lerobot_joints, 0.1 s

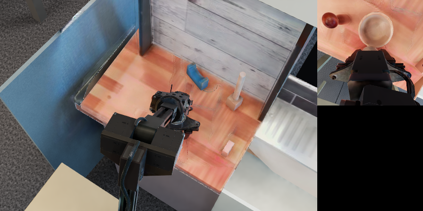R joints 16 24 28 2 36 -17, 290 82 30, 2 1 -100, 52 -85 0, 38. Camera -17 -84 897, 36 24 -90, 56 -83 0
{"j1.pos": 15.6, "j2.pos": 23.8, "j3.pos": 28.5, "j4.pos": 2.0, "j5.pos": 36.5, "j6.pos": -17.5, "grip.pos": 71}

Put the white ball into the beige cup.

{"j1.pos": 15.6, "j2.pos": 23.8, "j3.pos": 28.5, "j4.pos": 2.0, "j5.pos": 36.5, "j6.pos": -17.4, "grip.pos": 0}
